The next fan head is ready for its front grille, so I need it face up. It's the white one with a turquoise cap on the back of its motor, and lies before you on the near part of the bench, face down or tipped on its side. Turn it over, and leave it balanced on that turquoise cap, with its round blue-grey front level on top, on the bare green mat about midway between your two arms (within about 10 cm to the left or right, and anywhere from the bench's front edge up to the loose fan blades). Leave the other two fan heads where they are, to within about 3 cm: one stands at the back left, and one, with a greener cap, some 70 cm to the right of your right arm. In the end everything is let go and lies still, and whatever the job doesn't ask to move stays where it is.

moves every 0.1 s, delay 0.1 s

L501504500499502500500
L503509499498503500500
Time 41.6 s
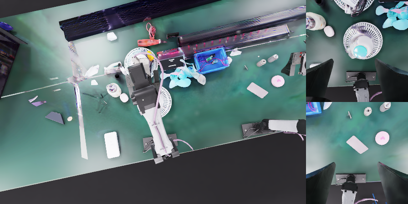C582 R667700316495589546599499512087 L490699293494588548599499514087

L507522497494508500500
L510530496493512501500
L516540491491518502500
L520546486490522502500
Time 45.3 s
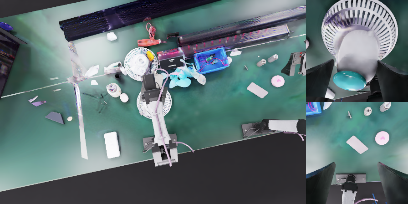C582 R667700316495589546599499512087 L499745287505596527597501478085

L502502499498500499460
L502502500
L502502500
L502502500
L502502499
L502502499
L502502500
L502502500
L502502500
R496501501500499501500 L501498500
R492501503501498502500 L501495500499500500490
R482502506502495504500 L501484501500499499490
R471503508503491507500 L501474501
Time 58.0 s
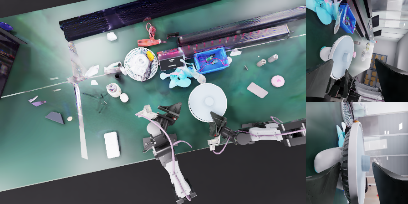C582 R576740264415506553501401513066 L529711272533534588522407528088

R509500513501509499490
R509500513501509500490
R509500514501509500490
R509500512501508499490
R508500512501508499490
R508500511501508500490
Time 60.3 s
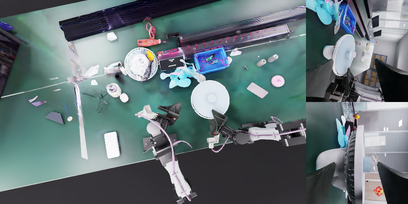C582 R578742266418507557499401510087 L529711272532534588522407528088

R505492481498498503500
R511490476498499503500
R519488470498501503500
R525488468498503503500
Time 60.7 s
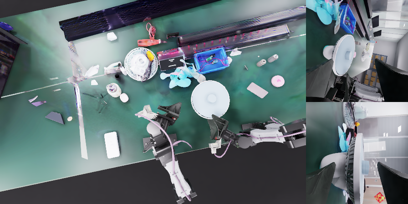C582 R578740258414507551498401510087 L529711272532534588522407528088

R525484473498505503500
R524481482498507503500
R518480493497508504500
R511479498496507506500
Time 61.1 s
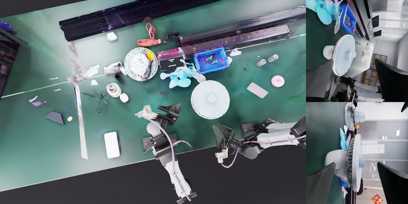C582 R584737247413508549496400508087 L529711272532534588522407528088

R505482500496506506500
R501485499496504506500
R499488498497503505500
R499489498497503505500
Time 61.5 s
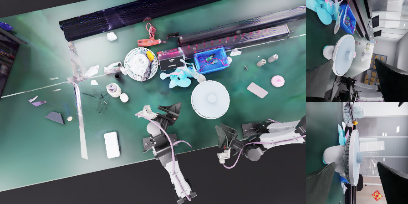C582 R586735248415507552497400509087 L529711272532534588522407528088

R499489498497503505500
R498489498497502505500
R499492498497502504500
R500495499498501502500
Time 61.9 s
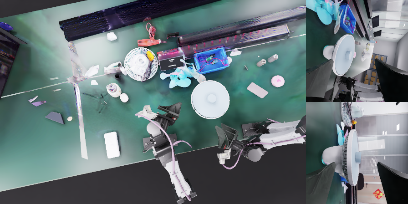C582 R586733247416506554500401510087 L529711272532534588522407528088

R500497500
hold
hold
hold
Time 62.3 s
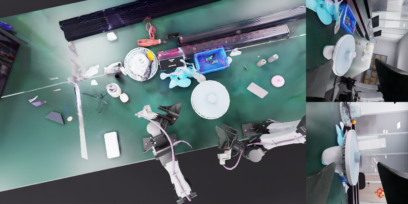C582 R586732247416505554502401512087 L529711272532534588522407528088

hold
hold
hold
hold
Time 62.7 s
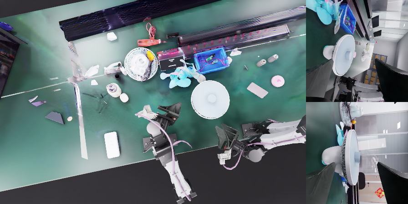C582 R586732247416505554501401512087 L529711272532534588522407528088

hold
hold
hold
hold
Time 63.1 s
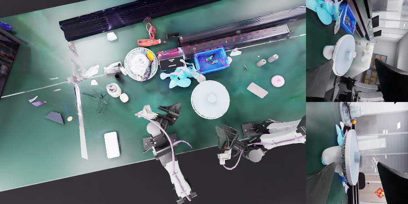C582 R586732247416505554501401512087 L529711272532534588522407528088

hold
hold
hold
hold
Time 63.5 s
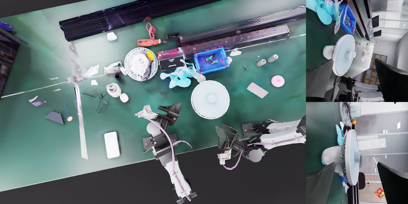C582 R586732247416505554501401512087 L529711272532534588522407528088

done
